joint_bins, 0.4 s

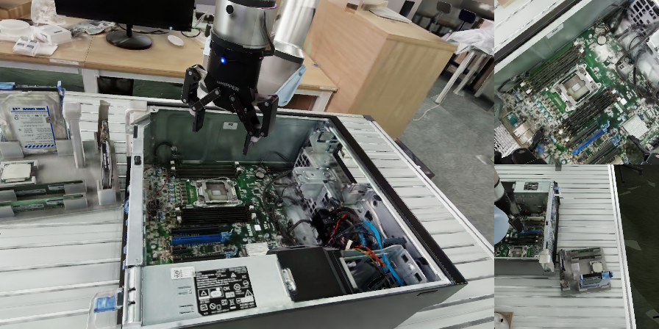R joints 55 -105 123 -108 -88 6, 378 -86 197, 3 3 -100, 64 76 4, 87. Camera 763 -214 491, -70 34 -63, 25 94 23

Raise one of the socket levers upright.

139 129 164 83 127 243 254
